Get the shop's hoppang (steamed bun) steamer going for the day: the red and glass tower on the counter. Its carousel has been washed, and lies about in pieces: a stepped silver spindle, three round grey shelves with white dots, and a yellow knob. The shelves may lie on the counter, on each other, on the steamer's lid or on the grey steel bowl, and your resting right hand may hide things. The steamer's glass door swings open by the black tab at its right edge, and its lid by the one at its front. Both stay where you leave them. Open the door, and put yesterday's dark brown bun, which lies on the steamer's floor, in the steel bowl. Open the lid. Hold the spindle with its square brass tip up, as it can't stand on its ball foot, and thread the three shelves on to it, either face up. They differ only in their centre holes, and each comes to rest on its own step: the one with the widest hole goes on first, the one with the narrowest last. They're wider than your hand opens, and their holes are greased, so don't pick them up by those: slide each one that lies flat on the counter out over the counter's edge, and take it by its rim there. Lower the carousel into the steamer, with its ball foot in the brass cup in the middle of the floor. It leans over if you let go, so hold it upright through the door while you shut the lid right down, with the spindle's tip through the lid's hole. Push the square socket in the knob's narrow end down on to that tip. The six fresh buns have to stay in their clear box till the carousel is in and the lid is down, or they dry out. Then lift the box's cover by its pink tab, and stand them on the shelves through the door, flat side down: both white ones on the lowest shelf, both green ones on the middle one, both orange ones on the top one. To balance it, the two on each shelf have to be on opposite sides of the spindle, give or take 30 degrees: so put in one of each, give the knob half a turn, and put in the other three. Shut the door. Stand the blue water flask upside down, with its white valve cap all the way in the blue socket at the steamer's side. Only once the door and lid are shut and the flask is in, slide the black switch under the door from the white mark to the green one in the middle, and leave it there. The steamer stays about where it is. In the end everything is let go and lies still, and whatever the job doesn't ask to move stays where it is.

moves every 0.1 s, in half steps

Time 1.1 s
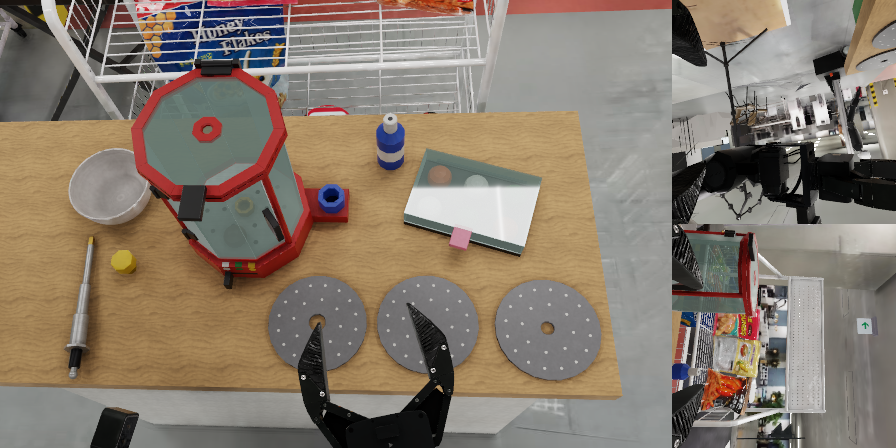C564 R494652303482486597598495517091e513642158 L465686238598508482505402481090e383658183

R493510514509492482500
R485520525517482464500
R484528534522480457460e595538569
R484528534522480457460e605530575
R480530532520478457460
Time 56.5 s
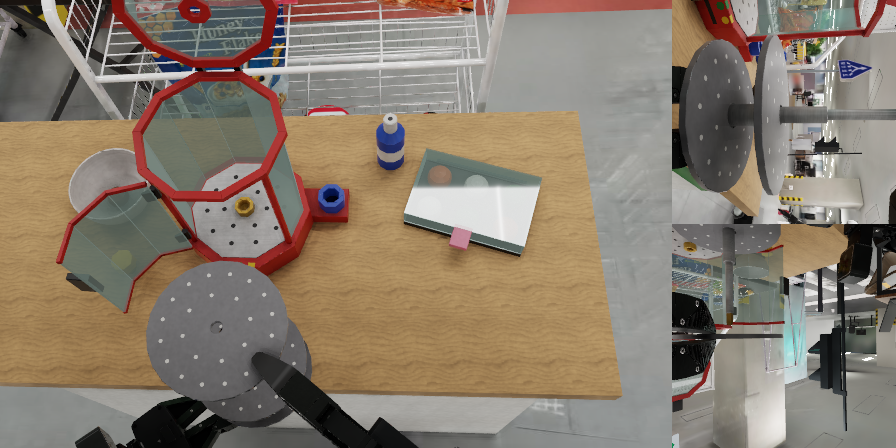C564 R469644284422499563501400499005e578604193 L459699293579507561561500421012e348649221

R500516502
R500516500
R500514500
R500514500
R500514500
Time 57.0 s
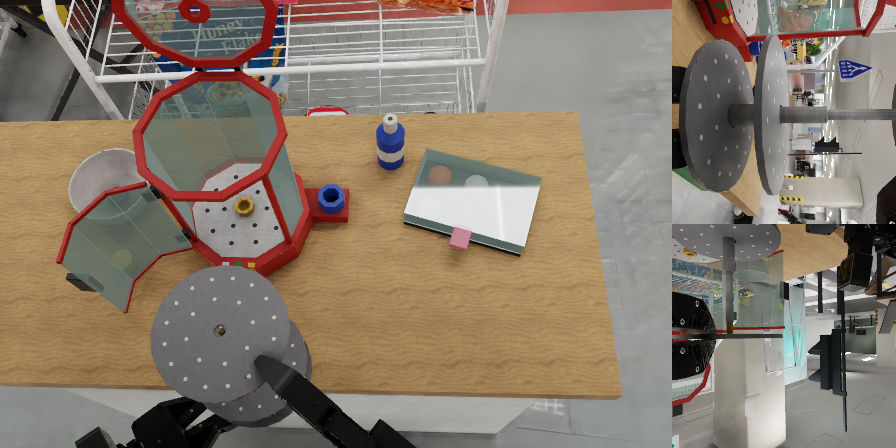C564 R469648284422499563501400499005e578605195 L459699293579507561561500421012e348649221

R500516500
R500516502
R500516500
R500514500e498508498
R502516500
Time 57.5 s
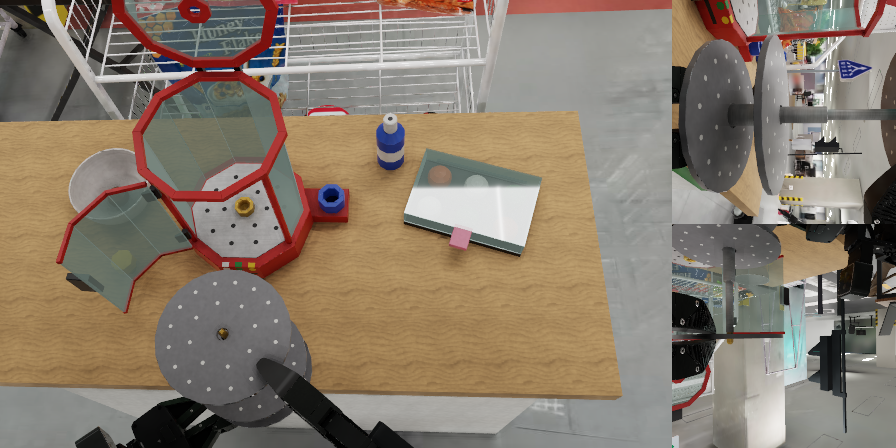C564 R469651284422499563501400499005e578607197 L459699293579507561561500421012e348649221

R502514500
R500514500
R500514500
R500514500
R500514500
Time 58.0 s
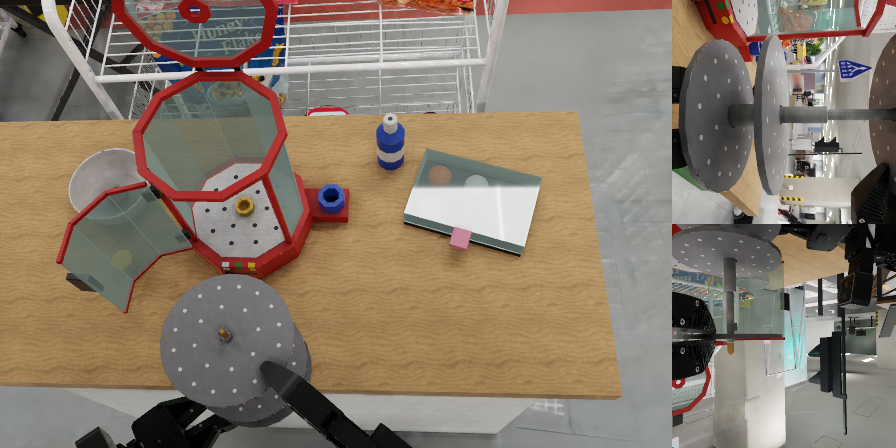C564 R469654285422499563501400499005e578609197 L459699293579507561561500421012e348649221

R500514500
R500514500
R500514500
R500516500
R500514500
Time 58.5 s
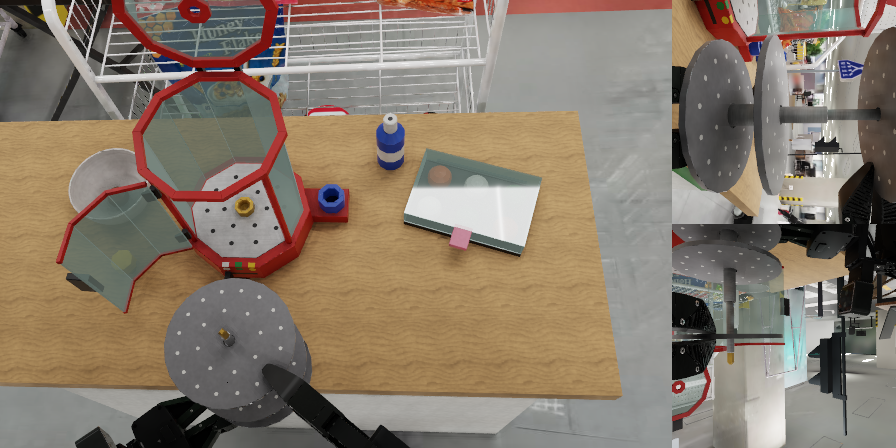C564 R469658285422499563501400499005e577612196 L459699293579507561561500421012e348649221

R500514500
R500514500
R500514500
R500514500
R500514498
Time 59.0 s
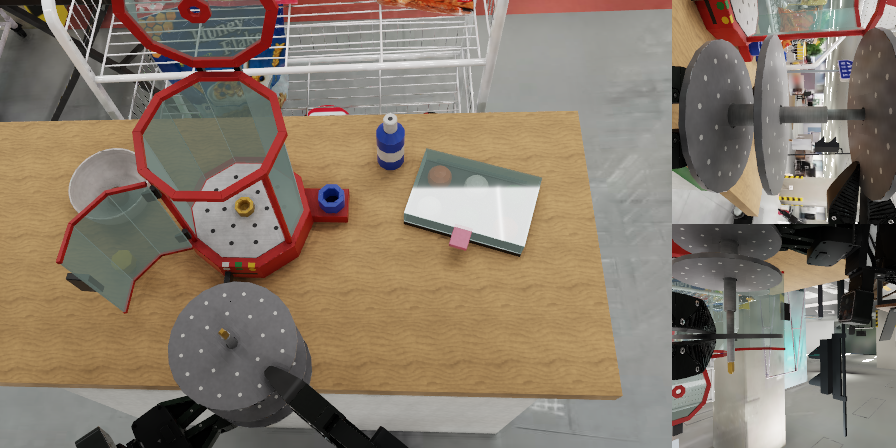C564 R469661285422499563501400499005e575615195 L459699293579507561561500421012e348649221

R500514498
R500514500
R500516500
R500514500
R500514500
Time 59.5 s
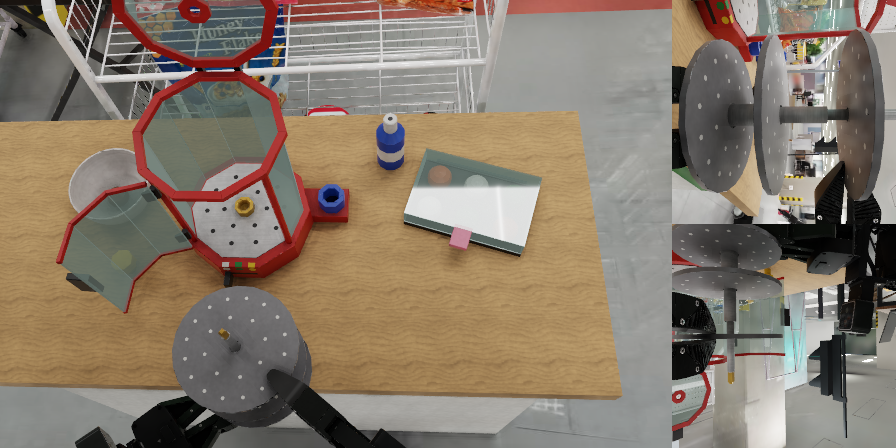C564 R469664285422499563501400499005e574618194 L459699293579507561561500421012e348649221

R500514500
R500514498
R500514498
R500514500
R500514500
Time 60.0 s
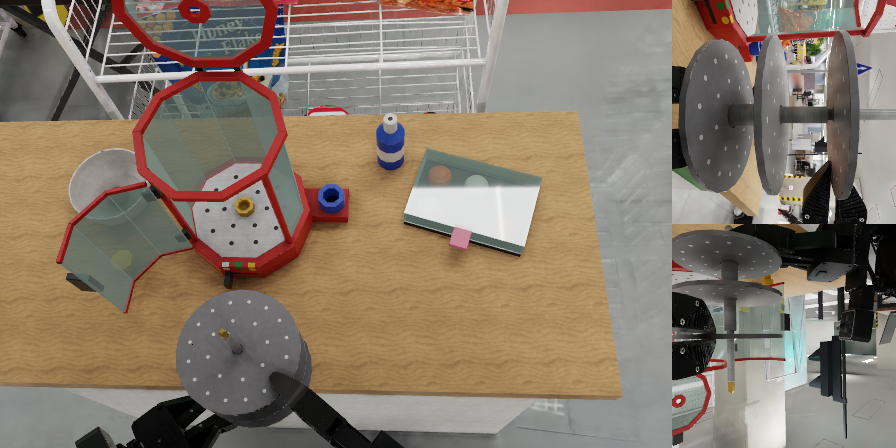C564 R469667285422499563501400499005e573620193 L459699293579507561561500421012e348649221

R500508500
hold
hold
hold
R500500498500500498517
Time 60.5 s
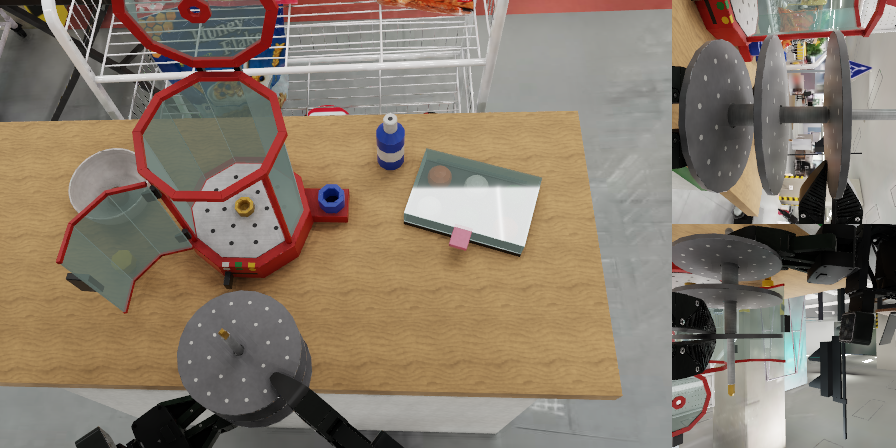C564 R469668285422499563501400499006e573620193 L459699293579507561561500421012e348649221

R500500498500500498517
R502500500500500500515
R502502502500500500507
R540504484495504507515
R575504469491508514513
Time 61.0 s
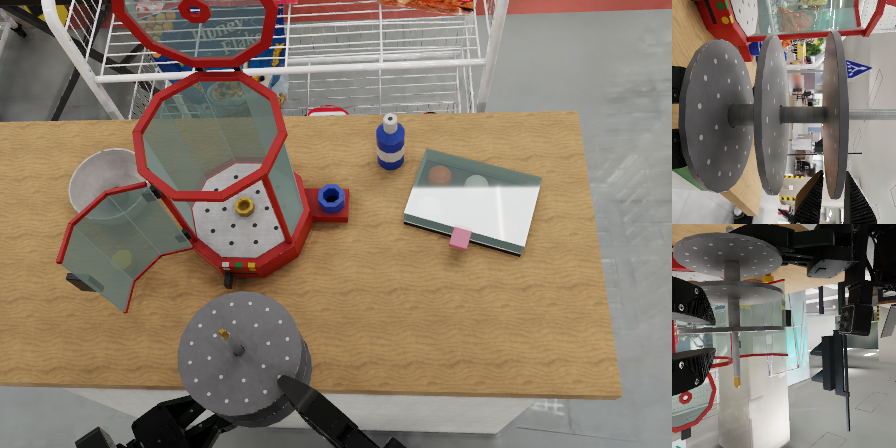C564 R474667282424496564506400501027e573618193 L459699293579507561561500421012e348649221

R573514496482516524510
R553514530476522535500
R541510545477524539500 L498460513502498500490
R540510547477524539500 L495418525502496500490
R538508550475526540500 L492386534505496497490
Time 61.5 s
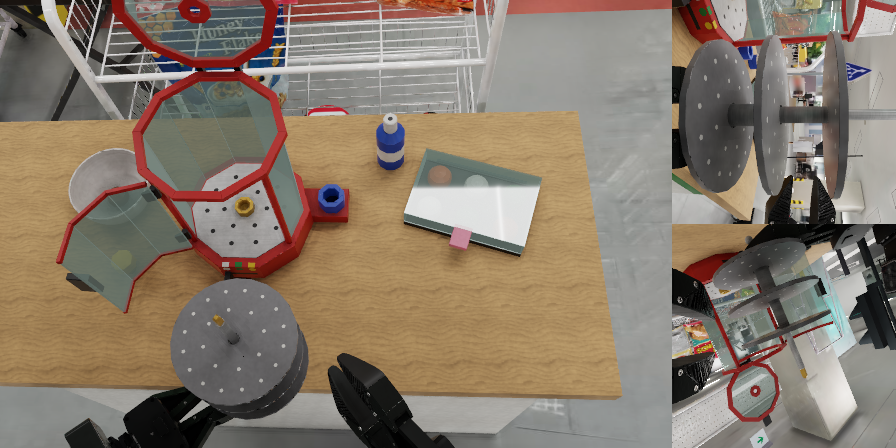C564 R487669290441488580540410516033e571621190 L459689295578507562562500422012e344646222

R537506552475526540500 L494384532507496496490
R531500555473522538500 L494390530508498498490e468468502
R530496557470522536500 L494390530508498498490e470468502
R525486564468522535500 L490390534506498499490
R520480569468520535500 L490392534506498499490
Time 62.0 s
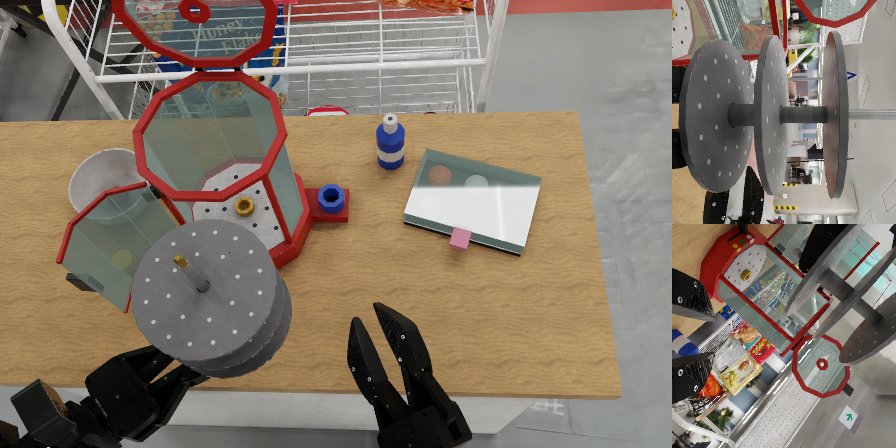C564 R495670304461495592569432525033e567627187 L457666302577505564564503423012e336637224

R515468575468518533500 L488390545508498498490
R511466577463518532500 L489396547506498499490
R504452581463516532500e481534516 L487402558
R498444582463512530500e474550536 L486406566
R486418582463508528500 L481422581e501488528
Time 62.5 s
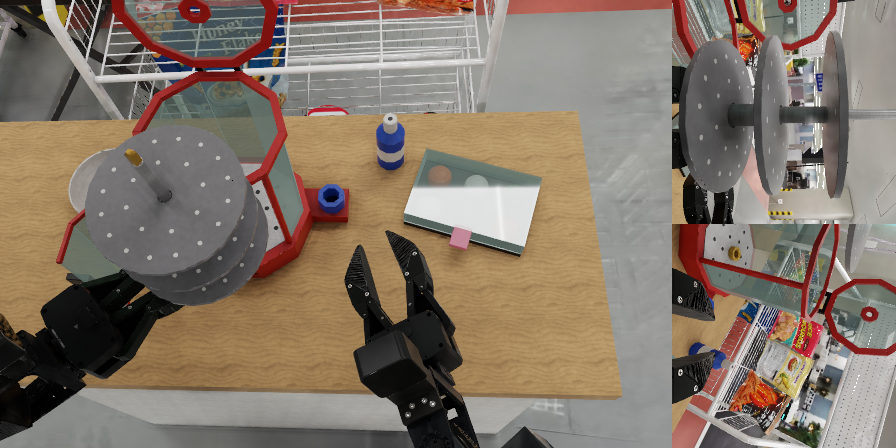C564 R498664323475521595589466531033e563635191 L454643315576503565565504424012e331629231

R477394580462504526500 L479432590500498500490e508498529
R461370561475494517500 L477462602496496499490
R456360545482488512500 L479478608494498499490
R451358530489484506500 L482502605494496499490
R451364522493480504500 L485504601498496498490
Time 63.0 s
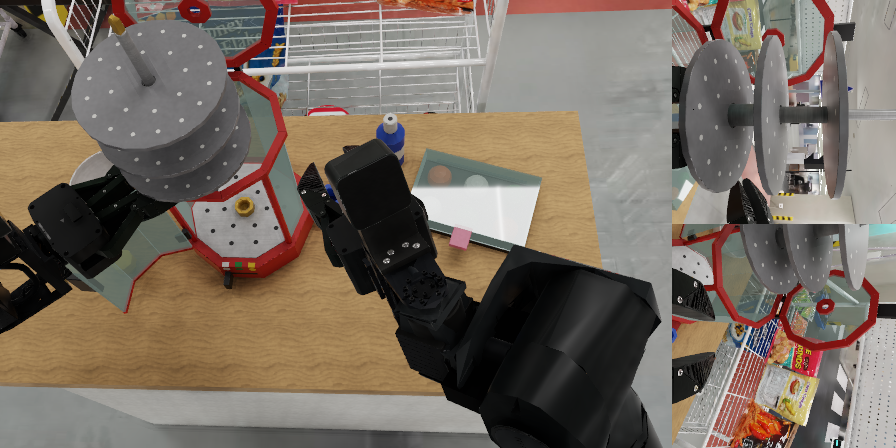C564 R487638335465542584590490542033e552646230 L450636339575506566566501425012e336631240

R451370518494480501500e527398639 L495512580
R450376516492480502500e558358609 L497508570
R454386513490482500500 L501504547
R452384514490480500500 L500504533
R446386517490482502500e496368574 L501502516e513510504
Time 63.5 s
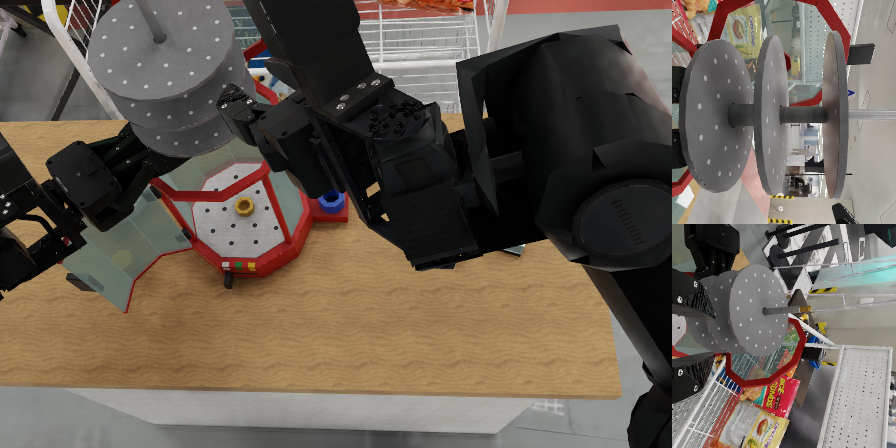C564 R472606337449547572580496559033e557617260 L450639353575506566566500425012e343634247

R445390519490484502500e484370564 L499498506e508508498
R446428525494490499500 L496494503
R447464533 L498494502
R460492524498498498500 L500496500
R475494517 L500496500
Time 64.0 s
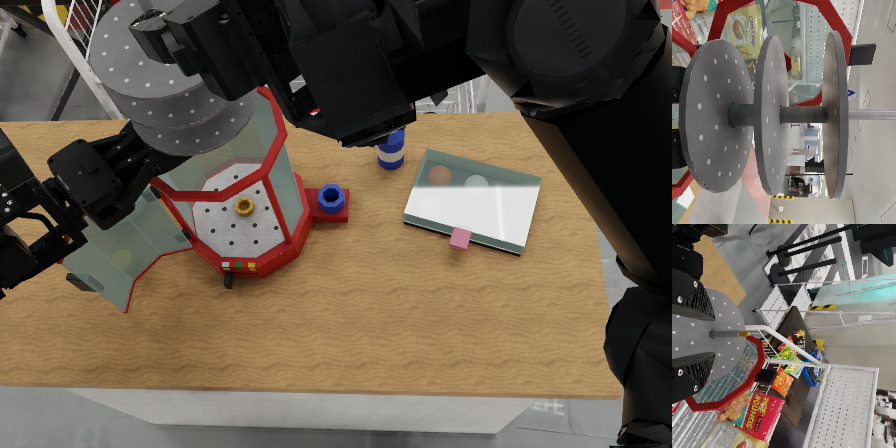C564 R459590343443550566575499566033e550598273 L450639354575506566566500425012e344635247

R489496508e500484502 L498496500
R496500501e507488496 L498496502
L498496502
L498494502
L498494502
L498494502
L498494502
L498494502
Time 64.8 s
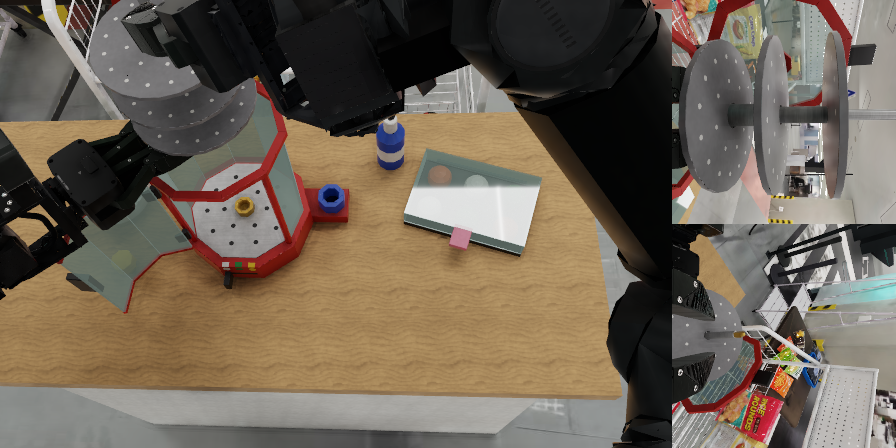C564 R458589344443550565575500566033e549596273 L450639354575506566566500425012e344635247

L498496502
hold
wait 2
R481516516
R462530534
R454540536
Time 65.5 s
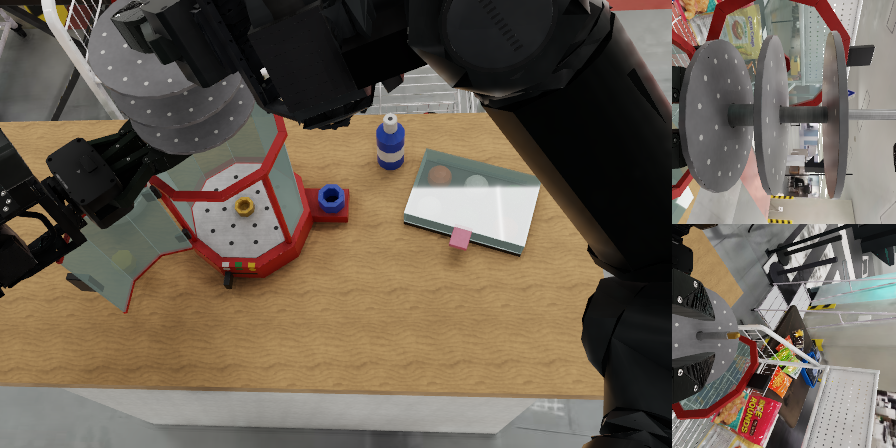C564 R453593348443549566575499566033e546598275 L450639354575506566566500425012e344635247

R462536534
R472526526e485504507
R479520518e495496503
R492508512500500500467
R497502505498500500467
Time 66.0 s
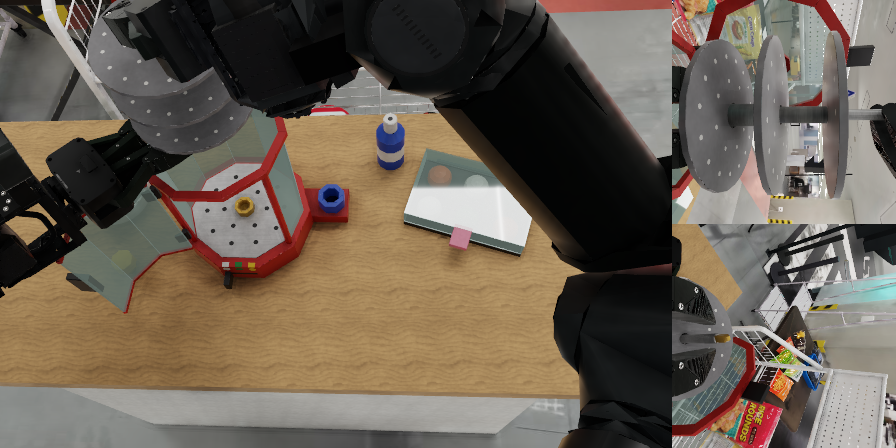C564 R448598353443550565575499566018e542599277 L450639354575506566566500425012e344635247

R498498500500500502475
R498500498500498502490
R498500498500498500490
R498498498498500500490
hold
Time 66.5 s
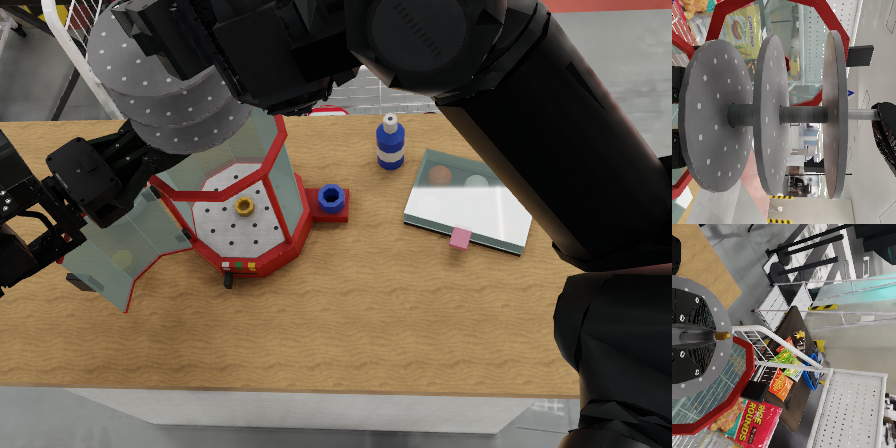C564 R448598353443550565575499566010e542599277 L450639354575506566566500425012e344635247

hold
hold
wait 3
L500500498500500500520
L500500498500500500521
L500502498498500500518
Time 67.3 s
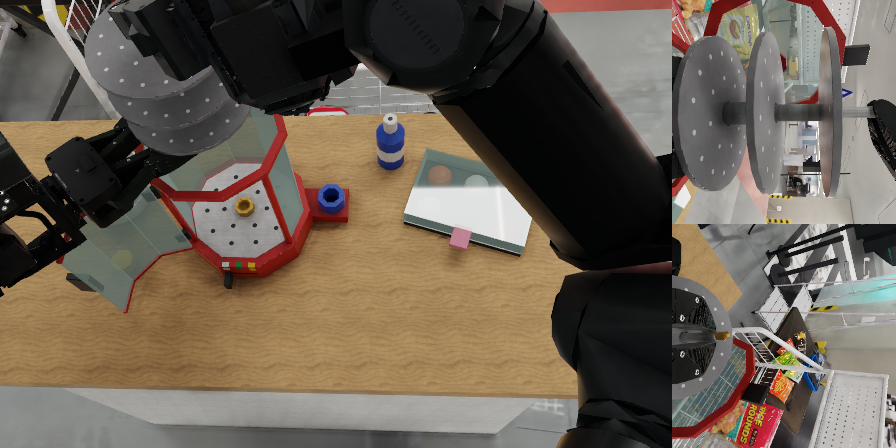C564 R447598353443550565575500566010e542599278 L450638354575505566566500425027e343634246

L498508500498500500508
L471508475
L444508452
L431508440
L433512438
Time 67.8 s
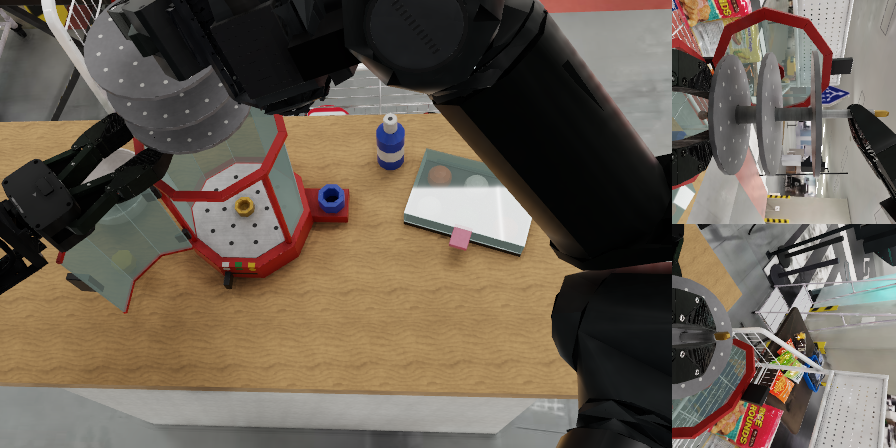C564 R447598353443550565575500566010e542599278 L439636345575504566566500425031e334629238

L440514445
L448514451
L464514464
L477516476
L489514488
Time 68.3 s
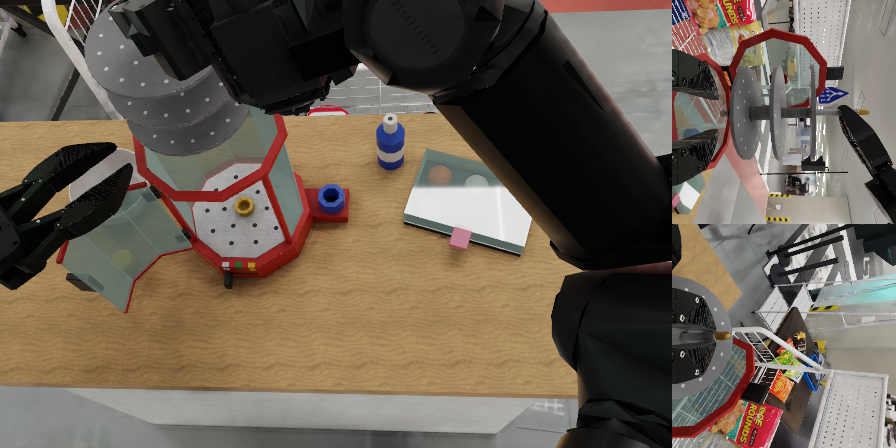C564 R447598353443550565575500566010e542599278 L430636336575505566566500425031e326620229

L495514495
L497512496
L498512498
L500512498
L500512498
L500512498
L500512498
L500512498
L500510498
L498508500
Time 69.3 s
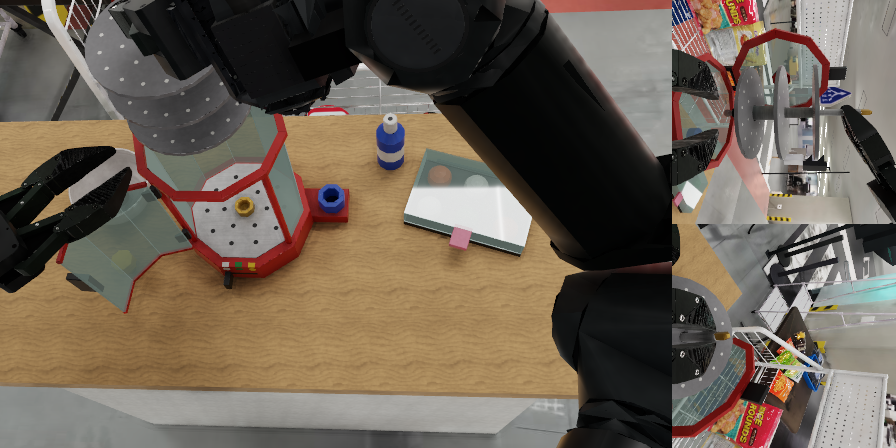C564 R448598353443550565575500566010e542599278 L430636336575505566566500425031e325620229

L498506500
L500504500
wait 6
R503526504 L510516478498490502495
R505550507 L522530455498480502495
R505556505 L532536443498484502500
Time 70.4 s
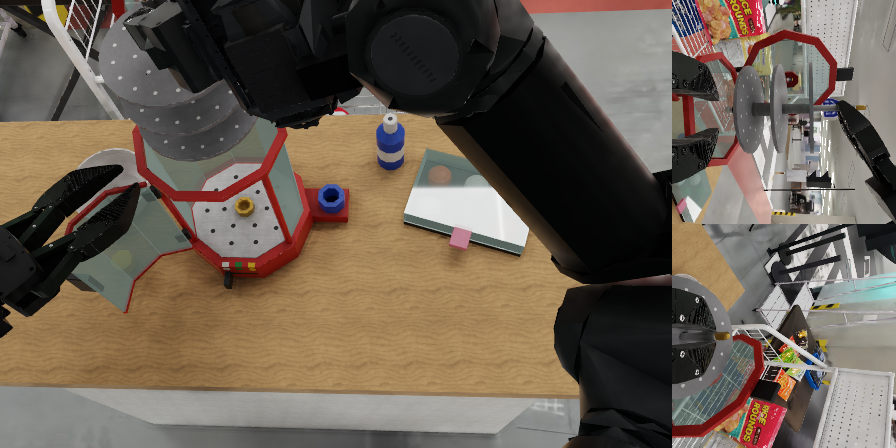C564 R449602354443550565575499566010e543602276 L431640332569507572572501431029e325620227

R500556500 L530542457500484502500
R498564500 L528548468502482502500
R497574496 L532554467500484500500
R495572495 L522558488501484496500
R495574495 L513562506504486491500
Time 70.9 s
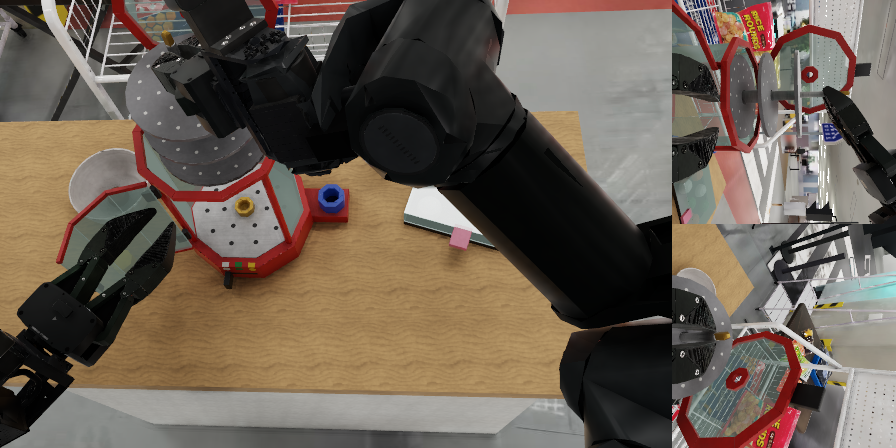C564 R449618355443550566575500566010e545612272 L438651325557505582582502443027e332632223

R495574495 L507568513502486491500
R497574495 L502544508501492496500e533542483
R495574495 L500514502e514516487
R495570495 L495498505
R495546495 L498498502
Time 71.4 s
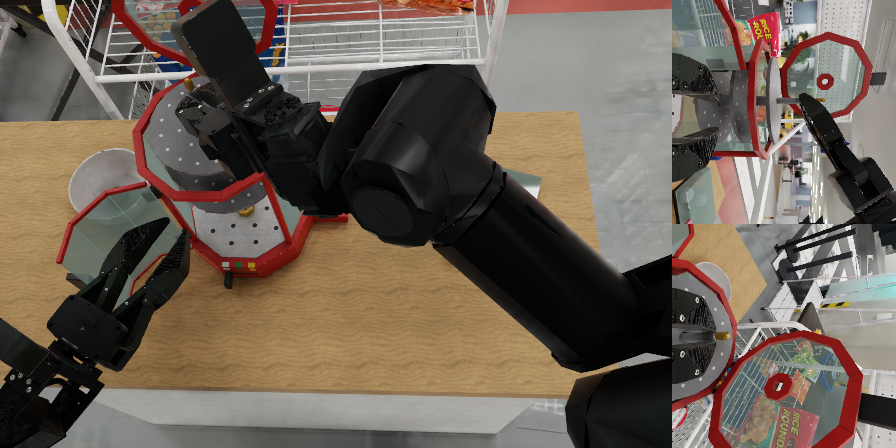C564 R449637355443550565575500566010e548621266 L438660326552502585585500448027e338641221

R497536495
R495532497
R495538495
R495530495
R497524496
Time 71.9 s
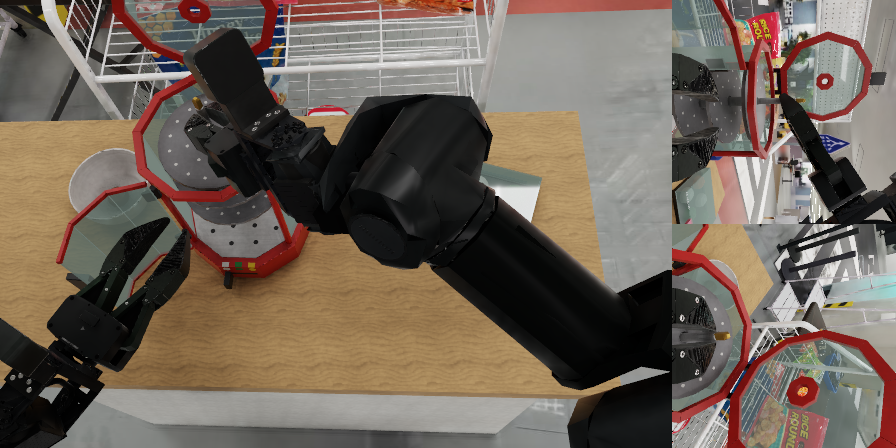C564 R449644355443550565575500566010e548624263 L438659326552501585585500448027e339641221

R495520497
R495516497
R495516497
R498516498
R497518496
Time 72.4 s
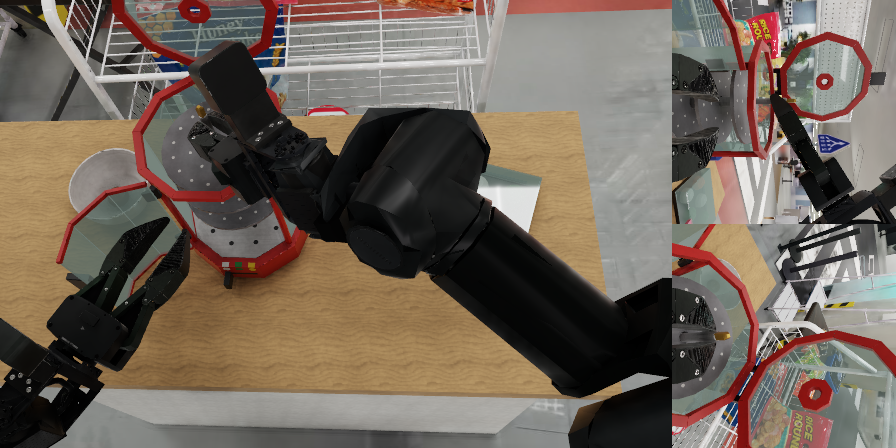C564 R449647355443550565575500566010e549626262 L438659326552501585585500448027e339641221

R498512498e495512495
R495506497e495510497
R494500499
R496498499
R496498499
R496498499
R496498499
R496498499
R496500499
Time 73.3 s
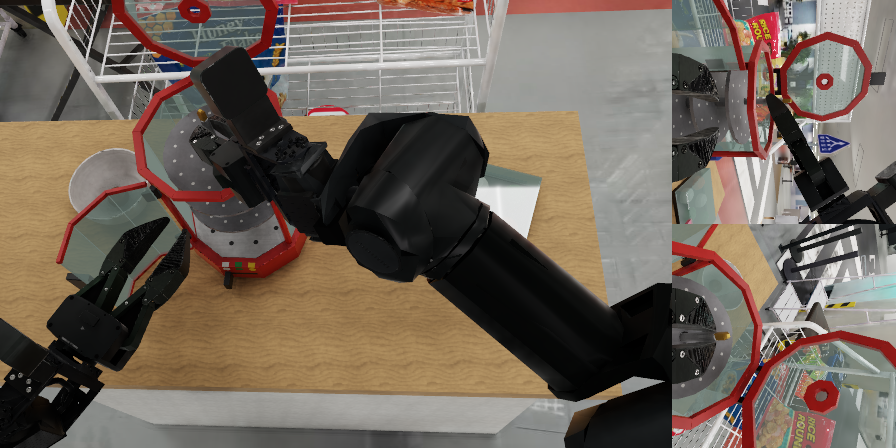C564 R449649355443550565575500566010e548627262 L438659326552501585585500448027e339641221

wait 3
R498502500
R498506498
R498512498
R498518498
R500516498
